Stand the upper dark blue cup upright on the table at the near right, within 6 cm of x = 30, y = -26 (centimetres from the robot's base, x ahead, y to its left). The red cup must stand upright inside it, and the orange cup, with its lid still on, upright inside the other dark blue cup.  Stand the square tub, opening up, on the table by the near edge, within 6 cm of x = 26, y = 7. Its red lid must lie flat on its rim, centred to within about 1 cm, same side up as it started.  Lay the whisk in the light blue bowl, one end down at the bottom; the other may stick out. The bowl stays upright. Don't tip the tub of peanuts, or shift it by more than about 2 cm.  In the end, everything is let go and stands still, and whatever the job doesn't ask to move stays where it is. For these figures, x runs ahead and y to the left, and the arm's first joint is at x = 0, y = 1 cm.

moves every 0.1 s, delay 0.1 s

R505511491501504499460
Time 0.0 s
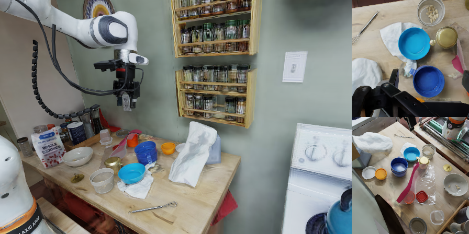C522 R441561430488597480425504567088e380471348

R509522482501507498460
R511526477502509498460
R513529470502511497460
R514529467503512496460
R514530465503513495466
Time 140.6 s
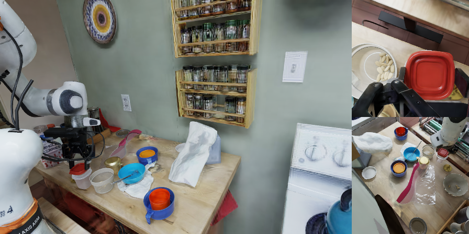C522 R388616411494595471403501523069e384471343

R499505504
R499504504
R499503504
R499503504
R499502504
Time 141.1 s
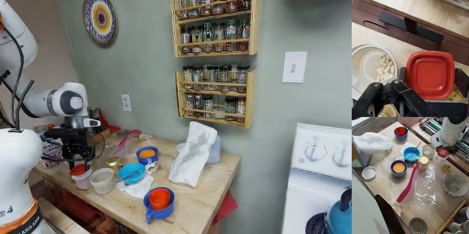C522 R388617411495595470403502523069e384471344

R499502503
R499501502
hold
hold
hold
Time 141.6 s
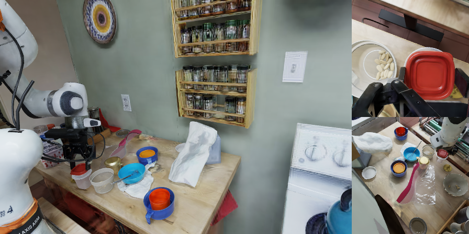C522 R388617412495596472403501523069e384471345

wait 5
R500501499
R499502499
R499502499
R500502499
R500501499
hold
R500501498500500501519
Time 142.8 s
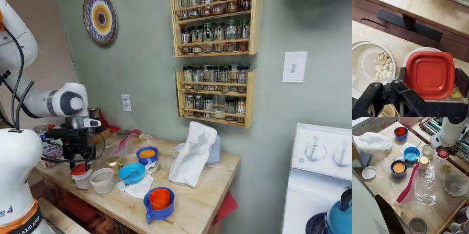C522 R388617412494596472403501524069e384471345

R500501498500500501519
R500501499500500501519
R500501499500500500513
hold
hold
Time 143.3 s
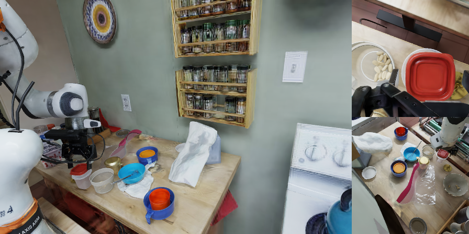C522 R387618411493596472403500523088e384471345

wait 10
R501484501
R501470501
R501452504
R502438508
R504432515
R505432521
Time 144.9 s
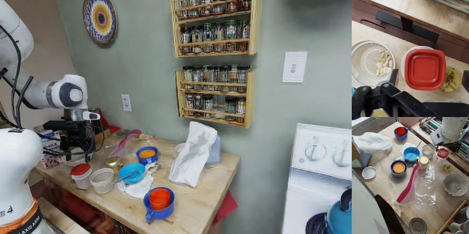C522 R387607414491596472403498523088e385471338

R506441522
R506451521498501497500
R504469513498501497500
R502482506497501497500
R500492501497501498500
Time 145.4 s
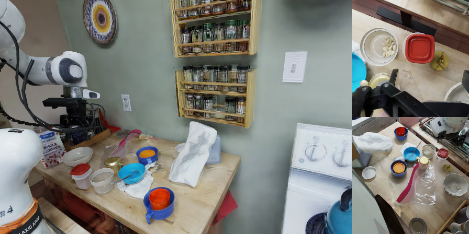C522 R389589421492596474403497523088e386472331

R499496499497501498500
R499496499497501498500
R499496499497501498500
R499497500497501498500
hold
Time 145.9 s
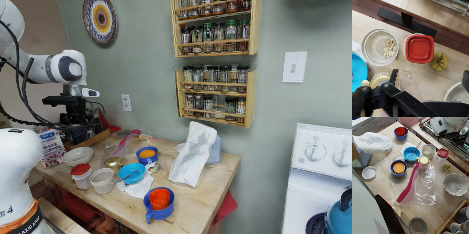C522 R389588421492596473403499523088e386472331

hold
hold
hold
hold
hold
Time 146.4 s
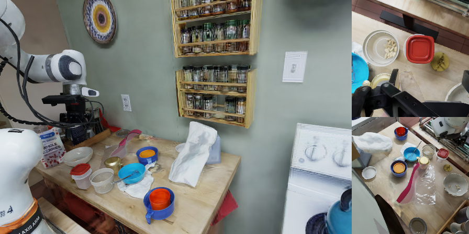C522 R389588422493595471403500523088e385472333

hold
hold
hold
hold
hold
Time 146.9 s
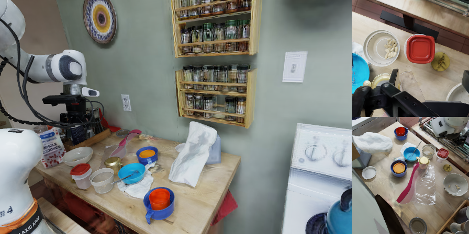C522 R389588422493595471403500524088e385472333

hold
hold
hold
hold
hold
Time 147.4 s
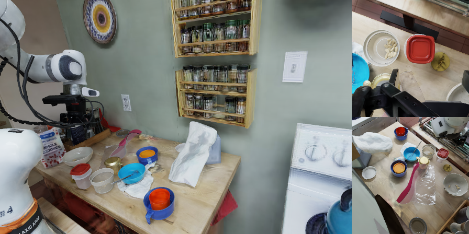C522 R389588422493595471403500524088e385472333

hold
hold
hold
hold
